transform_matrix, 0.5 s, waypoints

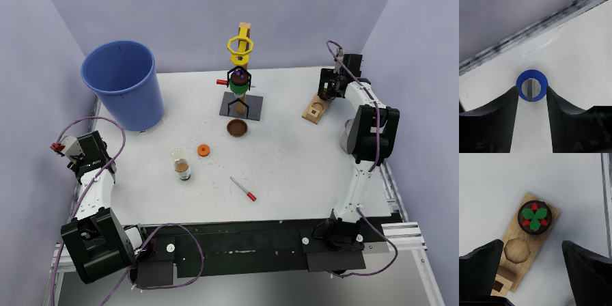R 565 -407 83, 71 -9 -70, -13 -99 0, 79. L 249 475 107, 36 68 -64, 88 -48 -1, 35. Camera -158 35 957, 47 -2 -88, -5 -100 0
right matrix: 0.696 -0.128 0.707 0.565 -0.091 -0.992 -0.090 -0.407 0.712 -0.002 -0.702 0.083; gripper: 0.079
left matrix: 0.314 0.877 0.363 0.249 0.559 -0.480 0.676 0.475 0.767 -0.010 -0.641 0.107; gripper: 0.035

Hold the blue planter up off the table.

right matrix: 0.707 -0.111 0.698 0.566 -0.076 -0.994 -0.081 -0.409 0.703 0.005 -0.711 0.072
left matrix: 0.312 0.876 0.368 0.249 0.561 -0.482 0.673 0.475 0.767 -0.003 -0.641 0.107
